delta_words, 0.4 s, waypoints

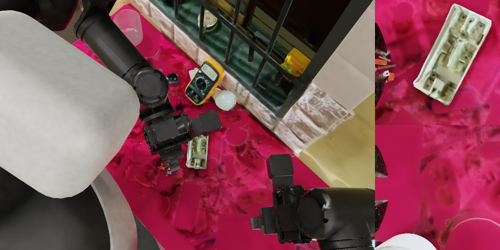R 197 860 52, 0 100 1, 100 0 5, 29. L -48 895 228, 0 100 0, 37 0 -93, 28. Camera 939, 0 94 35, 100 0 0

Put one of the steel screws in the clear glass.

R right 0 close 1 L down 2 near 1 ccw 1 open 1
